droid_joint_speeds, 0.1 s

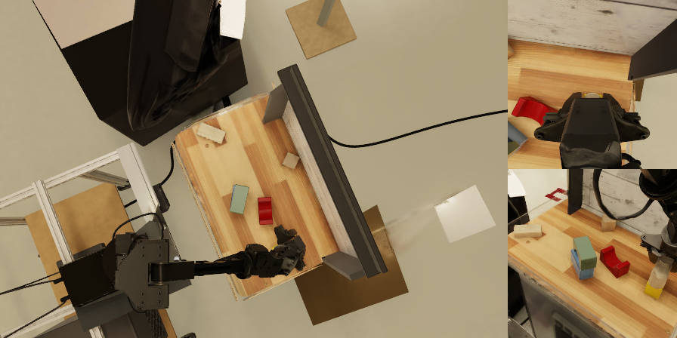R joints -23 15 31 30 28 -55, 323 -104 54, 38 5 -92, 13 -99 0, 28. Camera 265 -16 1220, 3 8 -100, 92 -39 0

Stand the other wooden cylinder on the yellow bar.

[0.00, 0.01, 0.01, 0.10, -0.02, -0.13, 0.61]
